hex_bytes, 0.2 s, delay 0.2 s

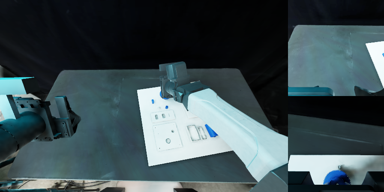R 102 489 308, -11 72 68, 99 0 16, 30. L -243 319 108, -1 67 75, 100 1 1, 74. Camera 552, -2 86 51, 100 2 0

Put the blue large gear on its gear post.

7FF805803800800800BCA800800800800800800000
